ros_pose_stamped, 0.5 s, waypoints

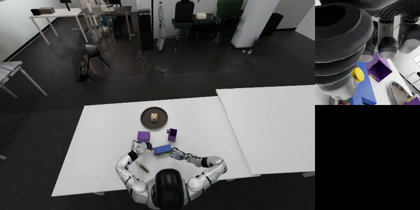R 265 -84 77, 62 13 -77, -4 -98 -19, 13, tips -5 -86 128, -7 -113 129, 4 -79 86, 19 -84 84, 33 -87 74. L 315 81 41, -33 -58 -75, 85 16 -50, 13, tips -10 83 132, -12 109 132, -1 79 85, 14 83 83, 28 83 77. Camera -73 42 1062, 64 -2 -77, -6 -100 -2
right_pose: {position: {x: 0.2654, y: -0.0839, z: 0.0775}, orientation: {x: -0.939, y: 0.049, z: -0.328, w: 0.086}}
right_gripper: {position: 0.0132}
right_thumb: {thumb_x: -0.0050, thumb_y: -0.0863, thumb_z: 0.1285}
right_index: {index_x: -0.0069, index_y: -0.1125, index_z: 0.1287}
right_middle: {middle_x: 0.0038, middle_y: -0.0794, middle_z: 0.0859}
right_ring: {ring_x: 0.0186, ring_y: -0.0836, ring_z: 0.0837}
right_little: {little_x: 0.0333, little_y: -0.0874, little_z: 0.0737}
left_pose: {position: {x: 0.3146, y: 0.0806, z: 0.0411}, orientation: {x: 0.543, y: 0.760, z: -0.355, w: 0.037}}
left_gripper: {position: 0.0132}
left_thumb: {thumb_x: -0.0095, thumb_y: 0.0830, thumb_z: 0.1317}
left_index: {index_x: -0.0125, index_y: 0.1093, index_z: 0.1320}
left_middle: {middle_x: -0.0010, middle_y: 0.0792, middle_z: 0.0851}
left_ring: {ring_x: 0.0139, ring_y: 0.0826, ring_z: 0.0832}
left_little: {little_x: 0.0283, little_y: 0.0828, little_z: 0.0767}

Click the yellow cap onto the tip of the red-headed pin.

right_pose: {position: {x: 0.2908, y: -0.1041, z: 0.0875}, orientation: {x: -0.935, y: 0.179, z: -0.225, w: 0.206}}
right_gripper: {position: 0.0000}
right_middle: {middle_x: 0.0038, middle_y: -0.0794, middle_z: 0.0860}
right_ring: {ring_x: 0.0186, ring_y: -0.0836, ring_z: 0.0839}
left_pose: {position: {x: 0.3148, y: 0.0801, z: 0.0415}, orientation: {x: 0.543, y: 0.760, z: -0.355, w: 0.036}}
left_gripper: {position: 0.0000}
left_thumb: {thumb_x: -0.0099, thumb_y: 0.0820, thumb_z: 0.1322}
left_index: {index_x: -0.0123, index_y: 0.1083, index_z: 0.1316}
